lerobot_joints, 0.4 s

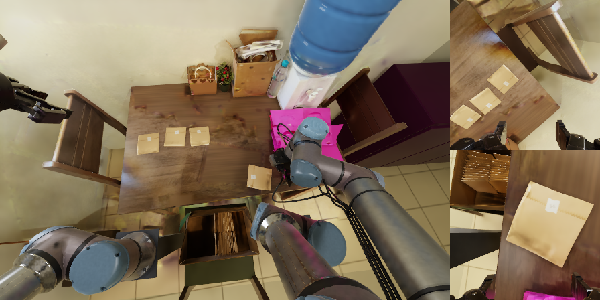R joints 66 -109 148 -120 -92 57, 253 -287 58, -15 2 -99, 97 18 -15, 88. L joints 72 -127 112 -102 -82 24, 368 366 426, 46 -1 -89, 57 77 29, 62. Camera 71 -7 769, 40 -7 -91, -9 -100 3
{"right_j1.pos": 66.2, "right_j2.pos": -109.3, "right_j3.pos": 148.4, "right_j4.pos": -120.3, "right_j5.pos": -91.9, "right_j6.pos": 56.9, "right_grip.pos": 100, "left_j1.pos": 71.6, "left_j2.pos": -126.8, "left_j3.pos": 112.5, "left_j4.pos": -101.5, "left_j5.pos": -82.1, "left_j6.pos": 24.0, "left_grip.pos": 71}

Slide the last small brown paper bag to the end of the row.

{"right_j1.pos": 78.1, "right_j2.pos": -106.9, "right_j3.pos": 153.7, "right_j4.pos": -133.8, "right_j5.pos": -100.4, "right_j6.pos": 87.2, "right_grip.pos": 100, "left_j1.pos": 71.6, "left_j2.pos": -126.8, "left_j3.pos": 112.5, "left_j4.pos": -101.5, "left_j5.pos": -82.1, "left_j6.pos": 24.0, "left_grip.pos": 71}
